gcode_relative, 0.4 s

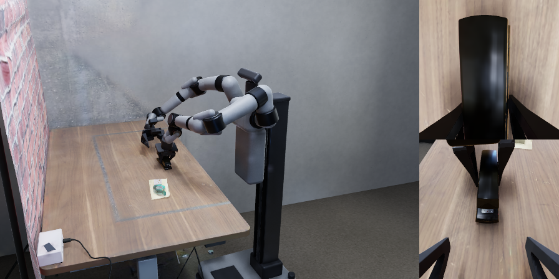R 429 -302 62, -2 87 -50, 100 2 0, 77. L 425 -164 23, 8 -32 -94, -100 0 -8, 37. Base. Camera 929 1645 819, -36 -87 -34, -92 38 0

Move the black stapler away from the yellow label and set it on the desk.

T1 G91 G1 X0.1 Y-0.6 Z-0.5 A0.0 B0.1 C-0.1 S78.8
T2 G91 G1 X2.4 Y-2.7 Z-2.5 A-0.5 B-0.5 C0.0 S26.7
